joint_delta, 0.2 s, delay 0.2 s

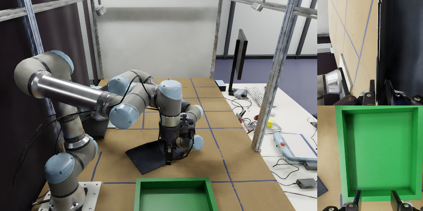R joints 70 -99 106 -98 -90 -17, 448 -391 290, 0 0 -100, -3 -100 0, 46. L joints -123 -149 -52 -128 112 -77, 459 38 63, -46 75 -47, 25 -40 -88, 18. Camera 393 -1074 903, 2 88 -48, 100 -2 0

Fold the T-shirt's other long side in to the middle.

R500500500500500500499 L493480580448491501528
